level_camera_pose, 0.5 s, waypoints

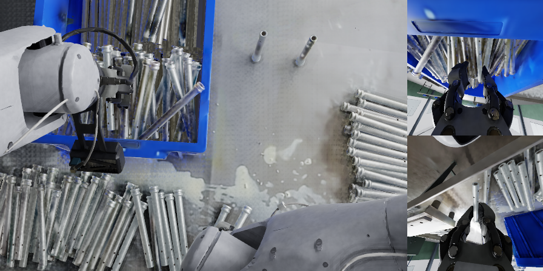R 37 931 -25, 3 100 9, -87 -2 50, 10. L -138 848 210, 15 97 20, -99 14 7, 27. Camera 968, 0 99 16, 100 0 0
R509733244503600509413498550010 L466712302515597520401514507027

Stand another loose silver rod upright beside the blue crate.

R517720256475597505430479568000 L462695301515597520401514507060
